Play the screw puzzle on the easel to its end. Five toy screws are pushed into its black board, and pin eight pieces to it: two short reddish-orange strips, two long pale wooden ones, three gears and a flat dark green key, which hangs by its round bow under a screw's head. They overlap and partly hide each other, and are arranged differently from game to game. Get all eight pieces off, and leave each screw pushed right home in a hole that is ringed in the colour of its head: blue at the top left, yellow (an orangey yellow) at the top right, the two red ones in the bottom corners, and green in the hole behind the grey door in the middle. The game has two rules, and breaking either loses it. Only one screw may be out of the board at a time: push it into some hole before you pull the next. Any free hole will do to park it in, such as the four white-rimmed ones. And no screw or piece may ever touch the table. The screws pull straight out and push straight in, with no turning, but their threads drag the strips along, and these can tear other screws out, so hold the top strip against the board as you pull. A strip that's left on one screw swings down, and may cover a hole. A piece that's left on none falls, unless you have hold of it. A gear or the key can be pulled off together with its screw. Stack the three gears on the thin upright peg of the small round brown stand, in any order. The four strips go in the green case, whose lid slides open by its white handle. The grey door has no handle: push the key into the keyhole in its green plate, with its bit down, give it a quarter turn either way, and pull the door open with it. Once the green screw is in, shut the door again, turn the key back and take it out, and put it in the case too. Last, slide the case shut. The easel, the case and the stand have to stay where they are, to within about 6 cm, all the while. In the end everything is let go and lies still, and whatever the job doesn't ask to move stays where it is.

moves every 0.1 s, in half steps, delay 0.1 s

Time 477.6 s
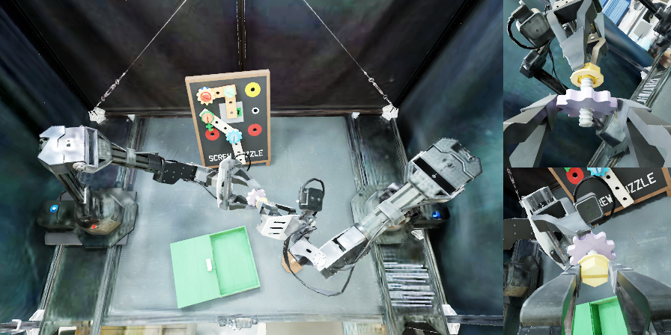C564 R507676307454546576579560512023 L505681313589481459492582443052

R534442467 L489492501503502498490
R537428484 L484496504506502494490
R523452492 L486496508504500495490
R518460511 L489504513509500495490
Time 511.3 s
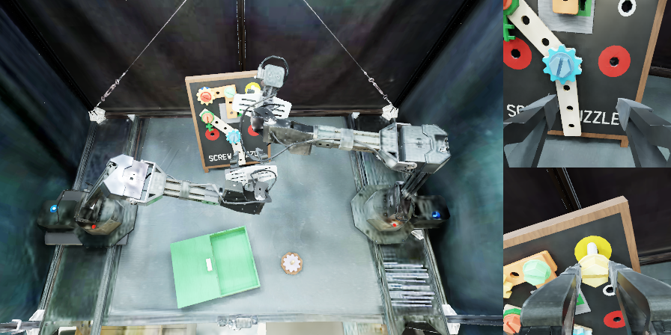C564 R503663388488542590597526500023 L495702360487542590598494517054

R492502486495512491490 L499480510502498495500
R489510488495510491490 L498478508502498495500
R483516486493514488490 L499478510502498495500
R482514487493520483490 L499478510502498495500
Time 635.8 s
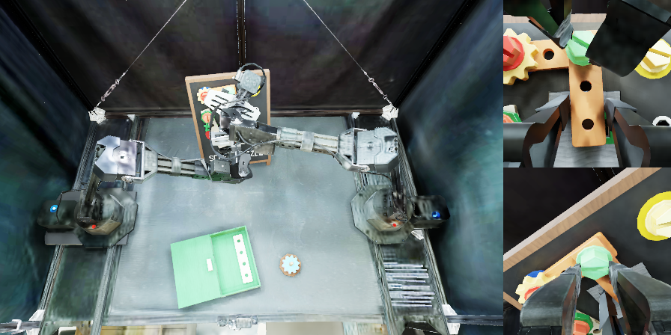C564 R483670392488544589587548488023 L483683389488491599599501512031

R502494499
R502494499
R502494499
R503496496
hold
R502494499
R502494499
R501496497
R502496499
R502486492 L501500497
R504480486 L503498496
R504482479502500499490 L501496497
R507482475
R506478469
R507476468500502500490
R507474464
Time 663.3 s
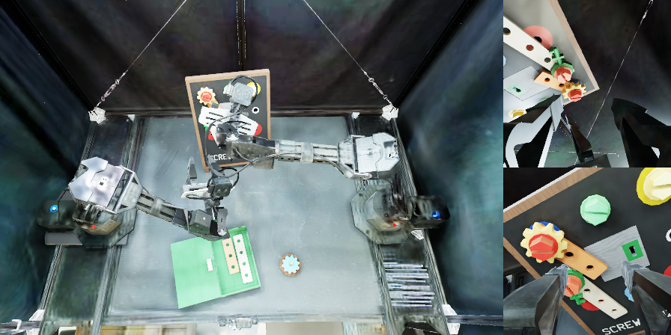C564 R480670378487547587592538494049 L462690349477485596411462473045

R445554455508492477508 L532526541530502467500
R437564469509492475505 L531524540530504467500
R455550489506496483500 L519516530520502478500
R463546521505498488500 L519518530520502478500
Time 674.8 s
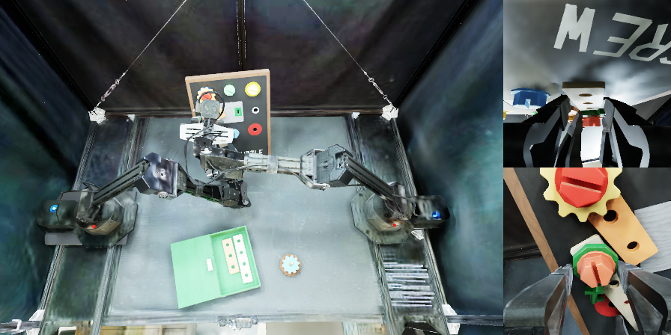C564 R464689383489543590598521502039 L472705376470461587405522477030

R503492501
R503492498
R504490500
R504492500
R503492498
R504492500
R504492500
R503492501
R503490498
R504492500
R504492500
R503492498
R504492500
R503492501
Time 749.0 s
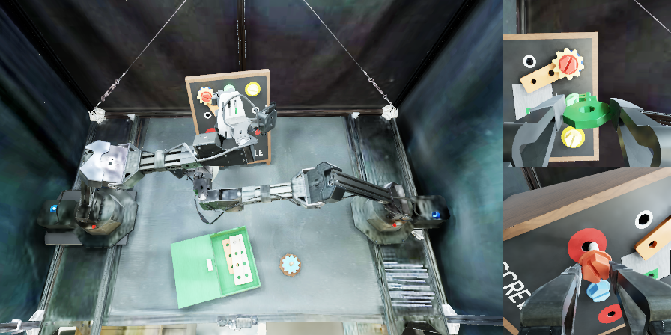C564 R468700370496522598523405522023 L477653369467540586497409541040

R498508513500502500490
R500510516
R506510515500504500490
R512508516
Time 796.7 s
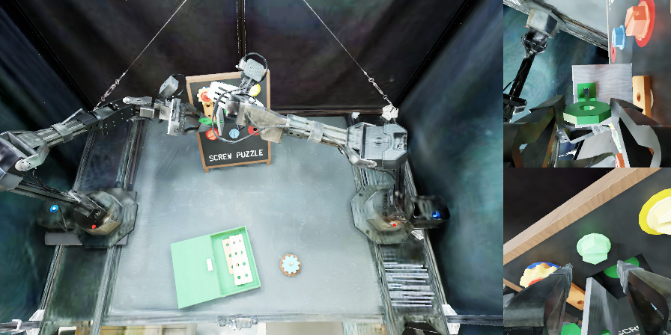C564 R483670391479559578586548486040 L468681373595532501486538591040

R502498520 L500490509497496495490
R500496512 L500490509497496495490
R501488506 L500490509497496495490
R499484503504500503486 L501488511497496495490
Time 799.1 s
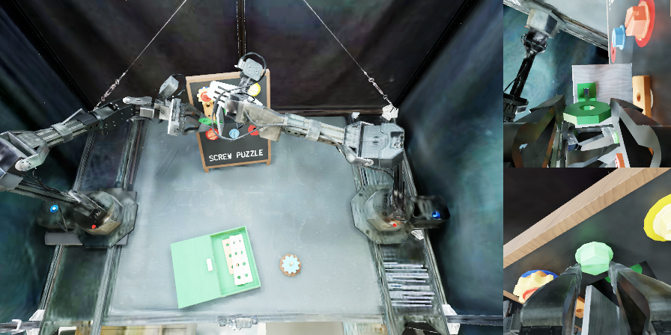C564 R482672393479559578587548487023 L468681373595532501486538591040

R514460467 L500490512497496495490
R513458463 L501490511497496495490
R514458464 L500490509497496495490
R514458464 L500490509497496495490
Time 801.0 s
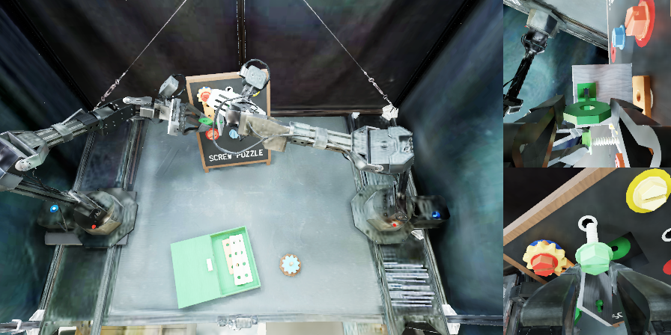C564 R484666382480559579587548486023 L468681373595532501486538591040

R504480495 L500490509497496495490
R503490496 L500490509497496495490
R503492496 L500490509497496495490
R503492498 L500490509497496495490
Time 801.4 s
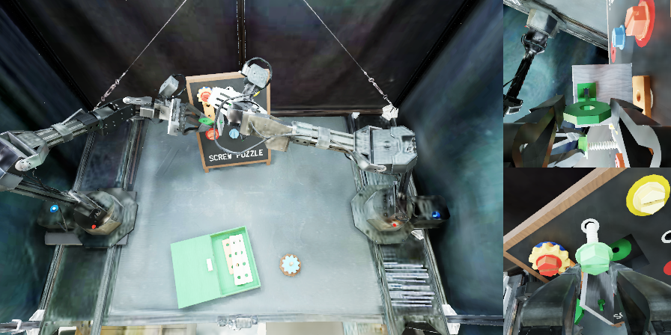C564 R484665381480558579586549486023 L468681373595532501486538591040

R501492497 L500492509497496495490
R501490497 L500492509495496496490
R501494497 L500490509497496495490
R502490499 L500490512497496495490
R501490497 L500492509497496495490
R502490499 L500490509497496495490
R501490497 L500490509497496495490
R501496497 L502490508497496495490
R502490499 L502490508497496495490
R501492497 L500492509497496495490
R501490497 L500490509497496495490
R501492497 L500490509497496495490
R501490497 L500490509497496495490
R500494488497500504490 L500490509497496495490
R501496481495504507490 L500490509497496495490
R500500463493510516490 L500490509497496495490
R499504450488514520490 L500490509497496495490
R501510436487518526490 L500490509497496495490
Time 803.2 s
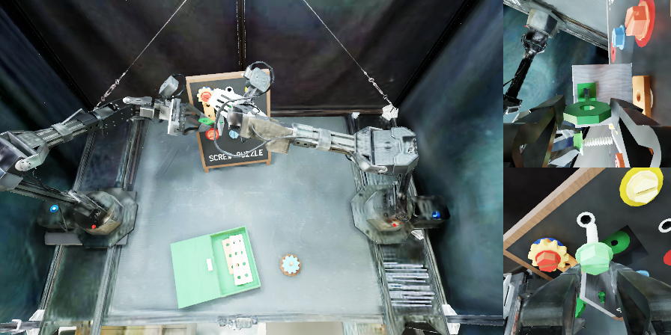C564 R484665378480559578582554481023 L468681373595532501486538591040

R502512426483520528490 L500492509495496496490
R500518427483522530490 L500490509497496495490
R500522431481522531490 L500490509497496495490
R502528458481524531490 L500490509497496495490
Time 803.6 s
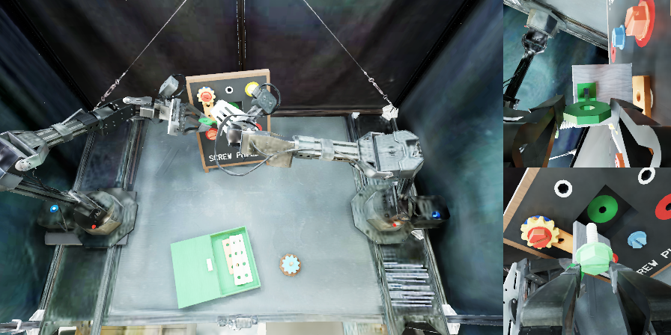C564 R484668366479563575567565464023 L468681373595532501486538591040

R503532485483524530490 L500490509497496495490
R499542519483524528490 L500490509497496495490
R495550540482524526490 L500490509497496495490
R494546558486518519490 L500490509497496495490
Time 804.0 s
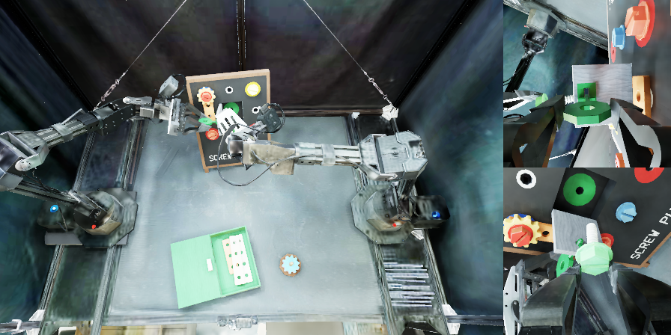C564 R483674363477567571547571448023 L468681373595532501486538591040

R496540562491514512490 L500490509497496495490
R495538553492510507490 L500490509497496495490
R495532537495506503490 L502492508495496496490
R495530532 L500490509497496495490
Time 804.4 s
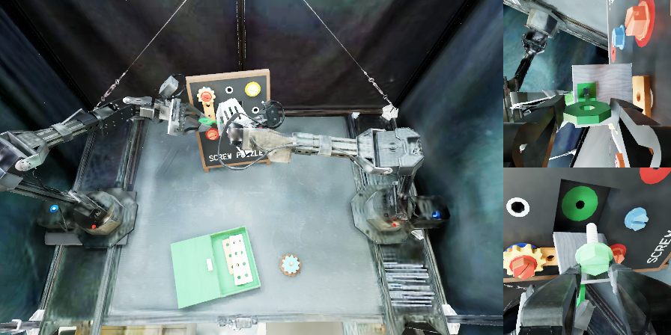C564 R482678372476568569535572441023 L468681373595532501486538591040

R495526528497502499490 L500490509497496495490
R497524527 L500492509497496495490
R496522525 L500490509497496495490
R495518524500502500490 L500492509497496495490
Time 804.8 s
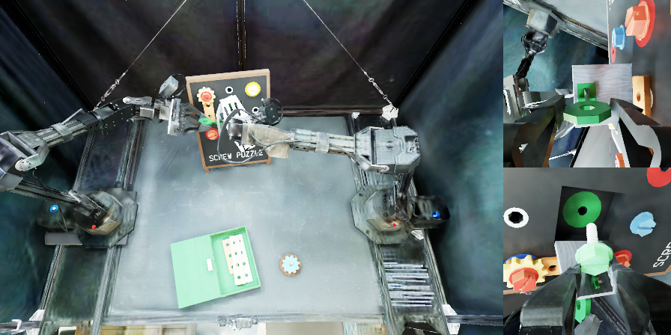C564 R482680376476569569534572439023 L468681373595532501486538591040

R496518518 L500490509497496495490
R496514518 L500490509497496495490
R498518517 L500490509497496495490
R500516516 L501490511497496495490
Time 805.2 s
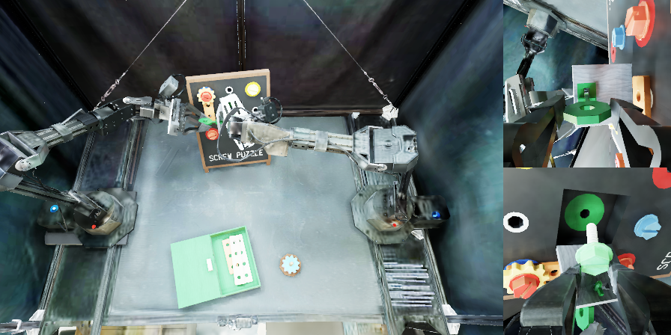C564 R481681377476568569533572439023 L468681373595532501486538591040

R501516513 L500490509497496495490
R500514509 L500490509497496495490
R501516506 L501490511497496495490
R501516506 L500490509497496495490
R501514506 L500490509497496495490
R501514506 L500492509495496496490
R501512506 L500490509497496495490
R500510504 L500490509497496495490
R500508504 L500490509497496495490
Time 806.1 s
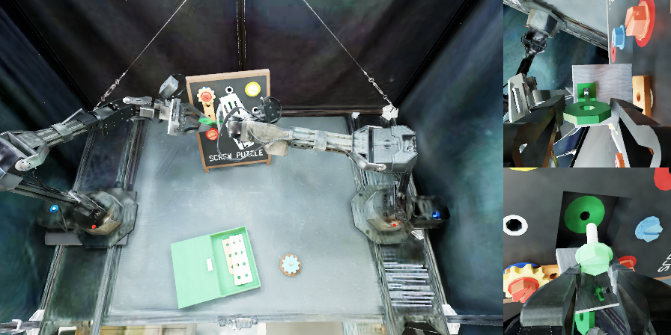C564 R481682378476569569533572439023 L468681373595532501486538591040

R500512504 L500490509497496495490
R501510506 L502490508497496495490
R501510506 L501490511497496495490
R501510506 L500490509497496495490
R501510506 L500490509497496495490
R501510506 L500490509497496495490
R501508506 L500490509497496495490
L500490509497496495490
L500490509497496495490
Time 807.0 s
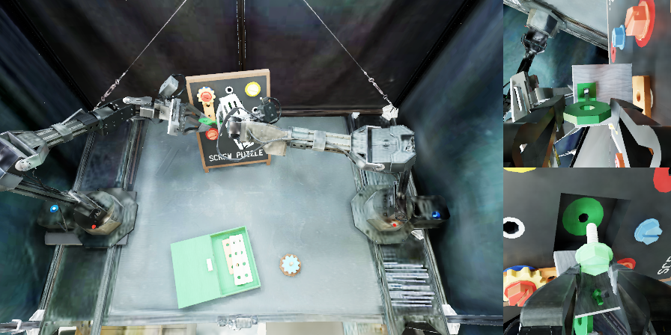C564 R481683379477569569533572439023 L468681373595532501486538591040

L501490511497496495490
L500490509497496495490
R501500506 L500490509497496495490
R504498511501500502490 L500490509497496495490
R504496516 L501492511497496495490
R502492512502500503490 L500490509497496495490
R501492511 L500492509495496496490
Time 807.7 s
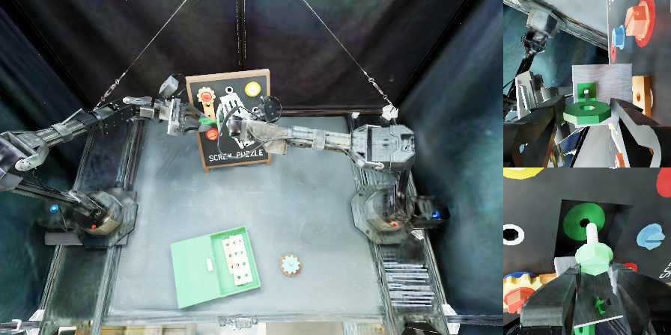C564 R481684381477568569533572439023 L468681373595532501486538591040

R501496511 L500490509497496495490
R503494510502500503490 L500492509497496495490
R503498510503500501490 L500490509497496495490
R500500509 L500490509497496495490
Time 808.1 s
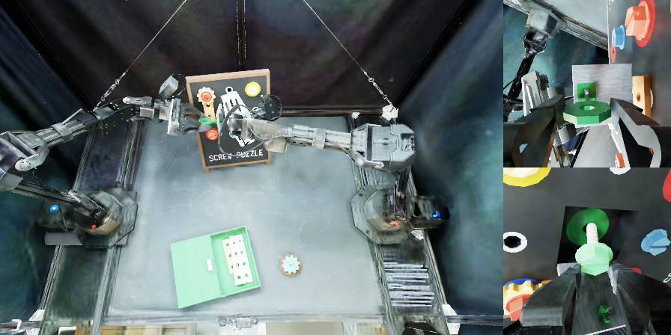C564 R481684382476568570533573440023 L468681373595532501486538591040

R502506512 L500490509497496495490
R503508514501500497490 L500492509497496495490
R509502516 L500490509497496495490
R511496515500502500490 L500492509495496496490
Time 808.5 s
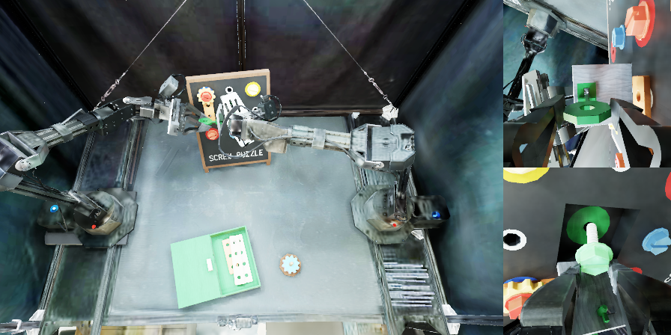C564 R481684382475567570533574441023 L468681373595532501486538591040

R512492516 L500490509497496495490
R511496519 L500490509497496495490
R508500523 L500490509497496495490
R506500524499504498490 L501490511497496495490
R503500526 L500490509497496495490
R500498525 L500490509497496495490
R501498527 L500492509497496495490
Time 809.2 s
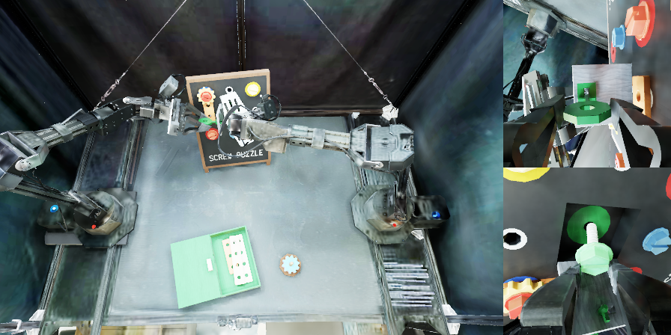C564 R481684383476568570534573441023 L468681373595532501486538591040

R506494527 L500490509497496495490
R512492525501504502490 L500490509497496495490
R512486525 L500490509497496495490
R514486524505502504490 L500492509497496495490
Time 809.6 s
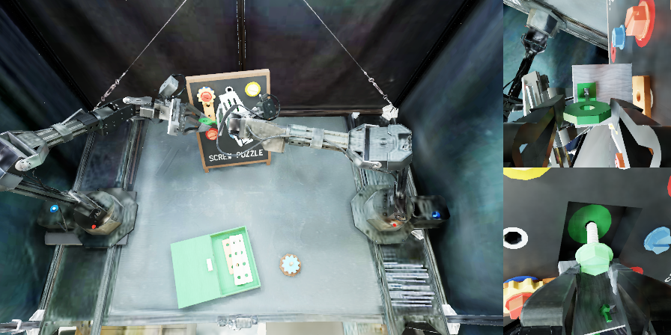C564 R480684383476568569534573440023 L468681373595532501486538591040

R513492523510502506490 L500490509497496495490
R514496524517500506490 L500490509497496495490
R514500524524500505490 L500490509497496495490
R516500528523500503490 L500492509497496495490
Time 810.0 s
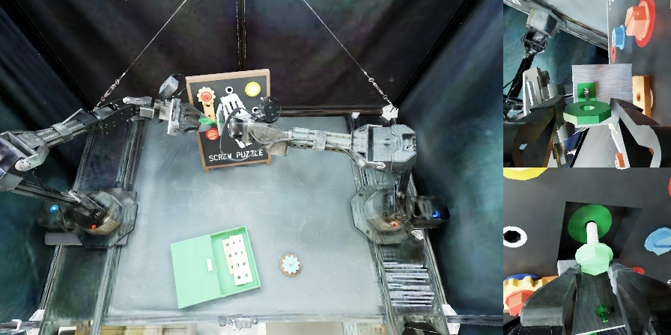C564 R481685382473562574531578446023 L468681373595532501486538591040

R515504531523500503490 L500490509497496495490
R514506533523498503490 L501490511497496495490
R515504535517500502490 L500492509495496496490
R500500500500500500490 L500490509497496495490
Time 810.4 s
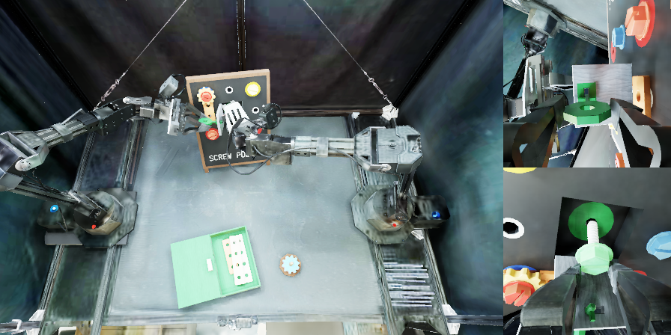C564 R480686381469553579531584455023 L468681373595532501486538591040

R500500500500500500490 L500490509497496495490
L500490509497496495490
L501490511497496495490
L500490509497496495490
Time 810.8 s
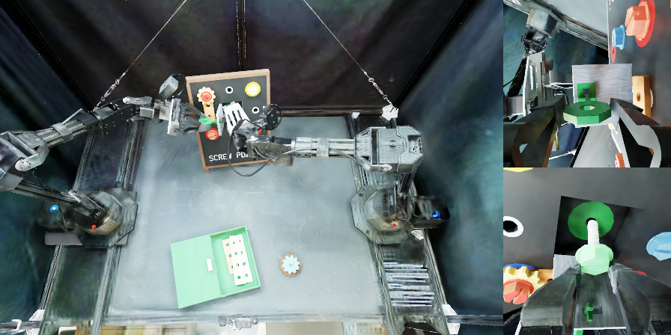C564 R480686381468553579531584456023 L468681373595532501486538591040

L500490509497496495490
L500490509497496495490
L500490509497496495490
R502498503 L500490509497496495490
L500492509495496496490
L500490509497496495490
R501492497 L500490509497496495490
R500488491498500501490 L500490509497496495490
R502490495489502497490 L501490511497496495490
R503492496482506492490 L500490509497496495490
R503486501475508493490 L500490509497496495490
R502484499474508494490 L500492509495496496490
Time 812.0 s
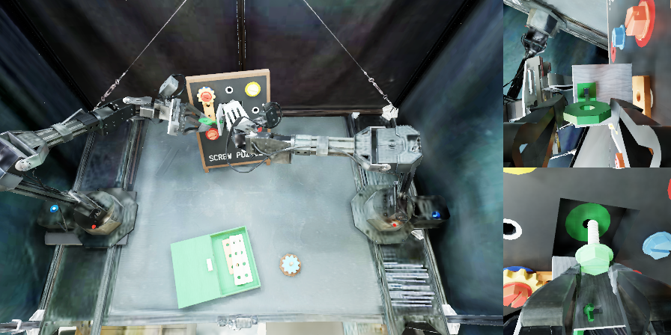C564 R481686381472559576533580450023 L468681373595532501486538591040

R498484497480506497490 L500490509497496495490
R496488493488502500490 L500490509497496495490
R494492494494500501490 L500490509497496495490
R492490491 L500492509495496496490
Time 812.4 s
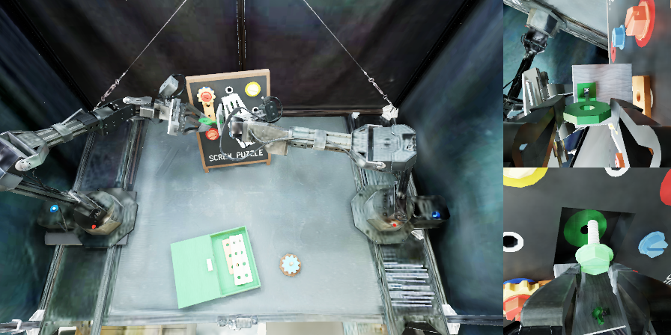C564 R482685382476567571533574441023 L468681373595532501486538591040

R495492491 L500492509495496496490
R494492490 L500492509497496495490
R494490490 L500490509497496495490
R493490488 L500490509497496495490
R492490491 L501490511497496495490
R492490491 L500492509497496495490
R492492491 L500490509497496495490
R494490490 L500492509497496495490
R493490492 L500492509495496496490
R492490491 L500492509497496495490
R492490491 L500490509497496495490
R492488491 L500490509497496495490
R492490491 L500490509497496495490
R494490490 L500490509497496495490
R492490491 L500490509497496495490
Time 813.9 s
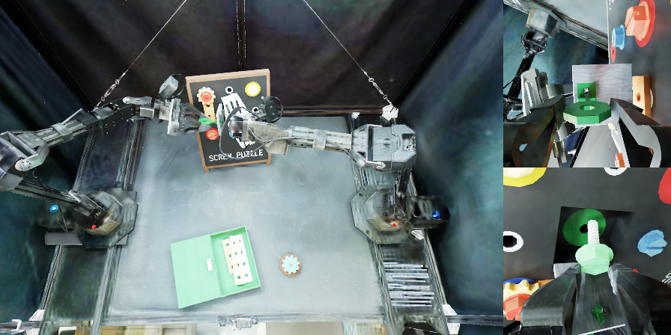C564 R482685382476567570533573441023 L468681373595532501486538591040

R495494491 L500492509497496495490
R495492491 L501490511497496495490
R495492491 L500492509497496495490
R496492493 L500490509497496495490
R494492494 L500490509497496495490
R495492491 L500490509497496495490
R496492493 L500490509497496495490
R495492491 L500492509497496495490
R495494491 L500490509497496495490
R493492492 L500490509497496495490
R493494492 L501490511497496495490
R496494493 L500490509497496495490
R496494493 L500490509497496495490
R495494491 L500492509497496495490
R496488489498488508490 L500490509497496495490
R497478486498478517490 L500490509497496495490
R502476487497482515490 L500490509497496495490
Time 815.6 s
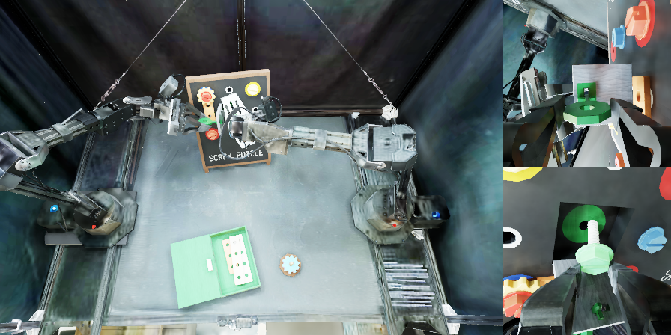C564 R481685381473567569534574441023 L468681373595532501486538591040

R505476493499492510490 L500490509497496495490
R504484495 L500490509497496495490
R503488494 L500490509497496495490
R502492495 L500490509497496495490
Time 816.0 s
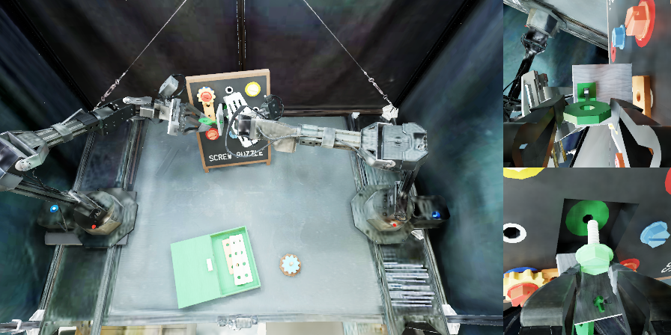C564 R481683380466566567533575442023 L468681373595532501486538591040

R499494494 L500490509497496495490
R499498494 L501490511497496495490
R500494496 L501492511497496495490
R502494495 L500490509497496495490
R502494495 L500490509497496495490
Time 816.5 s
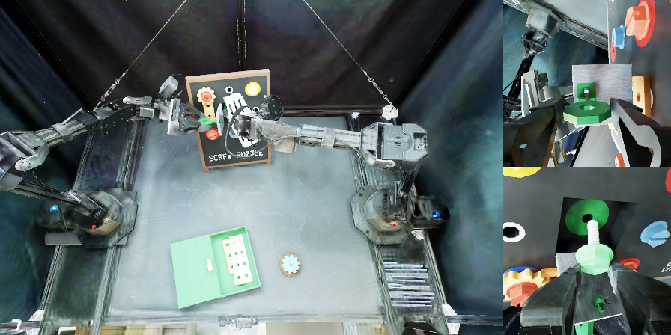C564 R481684380466566567533575442023 L468681373595532501486538591040

R502494495 L500490509497496495490
R502492495 L500490509497496495490
R502494495 L500490509497496495490
R502492495 L500490509497496495490
R502492495 L500490509497496495490
R502492495 L500490509497496495490
R502492495 L500492509497496495490
R503494496 L500490509497496495490
R502492495 L500492509497496495490
R501494493 L500490509497496495490
R502496495 L501490511497496495490
R502494495 L500490509497496495490
R502494495 L500492509497496495490
R499492494 L500492509497496495490
R499492494 L500490509497496495490
R499490494 L500490509497496495490
R500490496 L500490509497496495490
R500492496 L500490509497496495490
R500490496 L500490509497496495490
R501494497 L500492509497496495490
R501492497 L500490509497498495490
R500494496 L500490509497496495490
R500496496 L500490509497496495490
R500496504 L501490511497496495490
R500498509 L502490508497496495490
R500498512 L500492509497496495490
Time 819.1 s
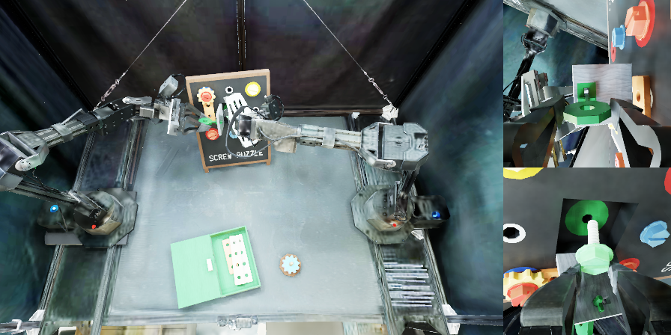C564 R481683380466566567533575442023 L468681373595532501486539591040

R502502515 L500492509497496495490
R504502519 L502492508497496495490
R507500517 L500490509497496495490
R510496513 L500490509497496495490
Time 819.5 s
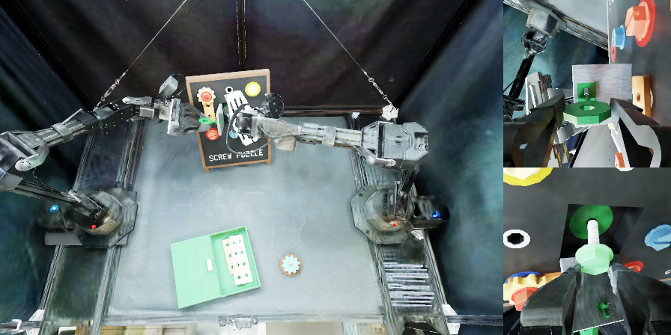C564 R481683382465566567532575442023 L468681373595532501486539591040

R509494509 L501492511497496495490
R506496510500502500490 L501492506497496495490
R503502514 L500490509497496495490
R497504511 L502490508497496495490
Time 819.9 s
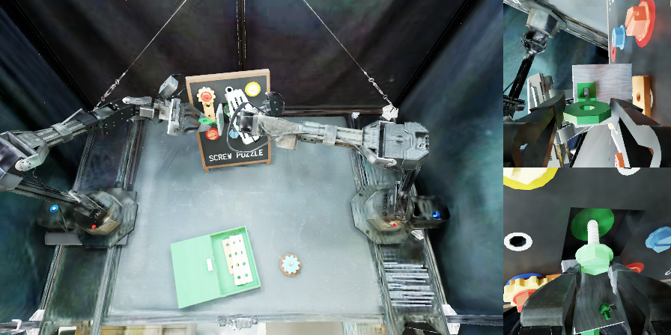C564 R482683383465566566533575442023 L468681373595532501486539591040

R492502507501502497490 L501490511497496495490
R492504507 L502490508497496495490
R490506506 L502490508497498495490
R490508506 L502490508
R494504510 L502490508497496495490
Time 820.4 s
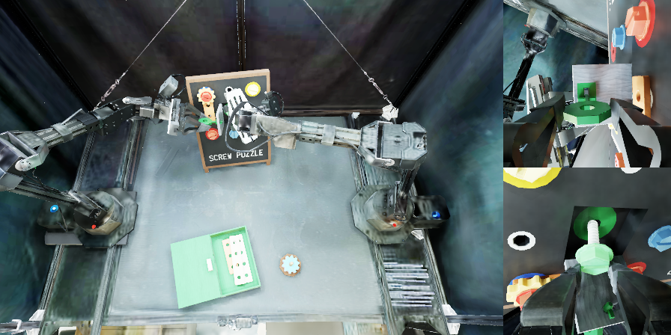C564 R481682383466566567532575442023 L468681373595532501486539591040

R501498513 L502492508
R506498515500502500490 L502490508497498495490
R508498518 L502490508
R509494516504502503490 L502490508497496495490
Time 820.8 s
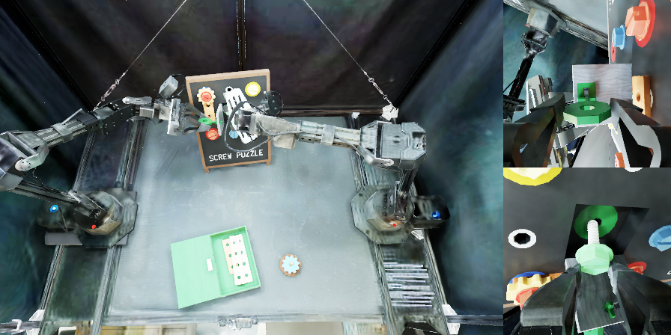C564 R481682383466566567533575442023 L468681373595532501486539591040

R508498514509500504490 L502492508
R511502515516498505490 L502492508
R511508515523498503490 L502490508
R510510517523498503490 L500490509497496495490
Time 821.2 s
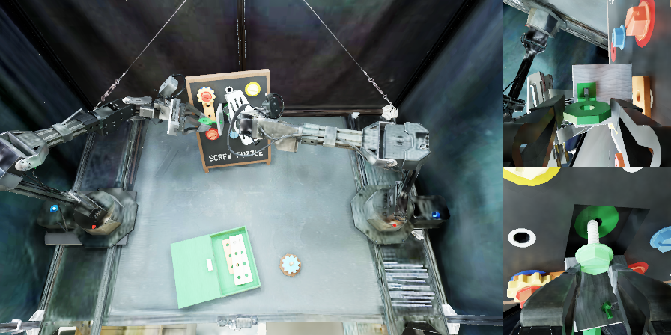C564 R481683383463561570531579448023 L468681373595532501486539591040

R509512520524498502490 L501490511497496495490
R510514522524496502490 L503490510497496495490
R509514525518498499490 L500490509497496495490
R510514526515498498490 L502492508
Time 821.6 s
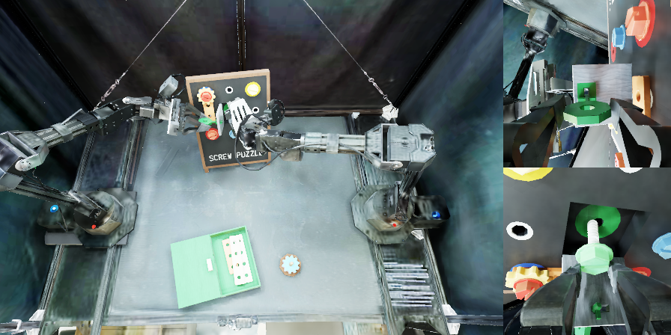C564 R481684382459552575529586457023 L468681373595532501486539591040

R511516528516500500490 L502492508
R514516529513502499490 L502490508497496495490
R512512530508502498490 L502490508
R512512530504504495490 L502492508
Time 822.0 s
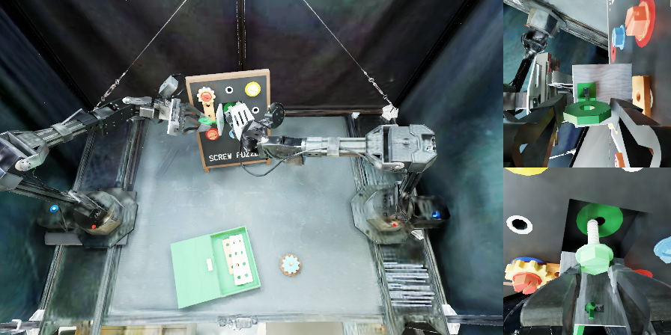C564 R481684382456545578528589465023 L468681373595532501486539591040

R512510530503504496490 L500490509497496495490
R515510531501506497490 L502490508497496495490
R512514530500506496490 L501490511497496495490
R515512531501506497490 L502492508
R513510532503506496490 L502490508
R513514532502506495490 L502490508497496495490
R515512531502506495490 L502490508497496495490
R514514529500506496490 L502490508
R515514531500506496490 L501490511497496495490
R515512531501506497490 L500492509497496495490
R514512529500506496490 L502490508497496495490
R515514531500506496490 L502490508
R515510531501506497490 L502490508497496495490
R512514525500506496490 L500490509497496495490
R509516520502504495490 L502492508
R505498504501502497490 L502492508
R499480487499500503490 L502490508497496495490
R501488490491502496490 L502492508
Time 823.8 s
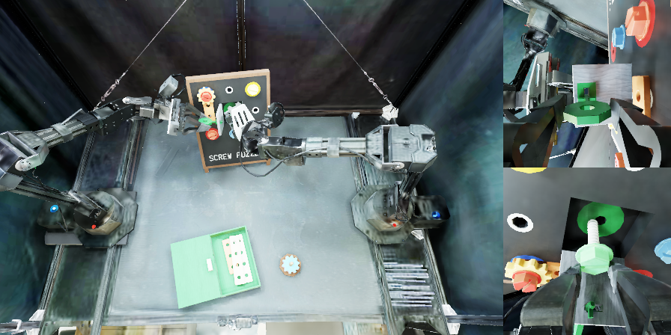C564 R481684382456545578529589465023 L468681373595532501486539591040

R499494494483504494490 L502490508497496495490
R497496495475506491490 L502490508497496495490
R496494497472508491490 L502490508
R496502500472508491490 L502490508
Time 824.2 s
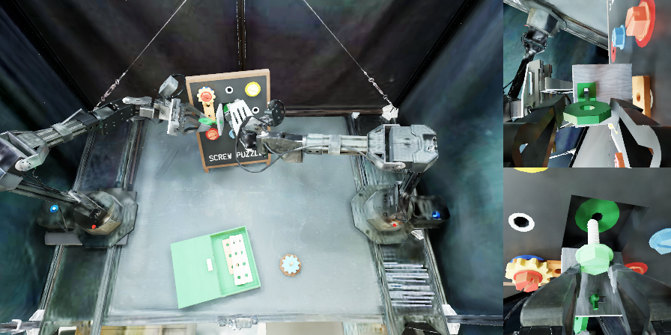C564 R481682380460554574532584456023 L468681373595532501486539591040

R497508502473508492490 L502492508
R497508502481506495490 L502492508
R494508501489502497490 L501492506
R495510503 L502490508
